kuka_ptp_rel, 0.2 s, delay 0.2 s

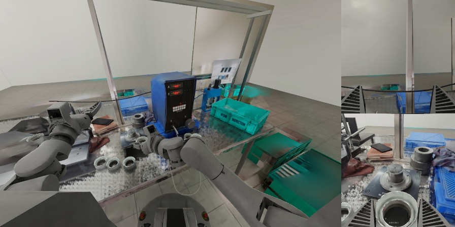R joints -71 -12 -46 -120 35 -57 -25, 272 195 136, 66 56 -50, 64 -76 0, 80. L joints 110 -4 -27 -148 -10 28 -6, 278 440 368, 96 25 8, 26 -97 0, 119. Base. Camera -233 27 612, 87 0 -50, 0 -100 0

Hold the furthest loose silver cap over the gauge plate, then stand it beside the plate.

R: PTP_REL {A1 -0.97, A2 -1.45, A3 -1.23, A4 2.53, A5 -1.40, A6 4.10, A7 1.25}
R: GRIP(54.9)
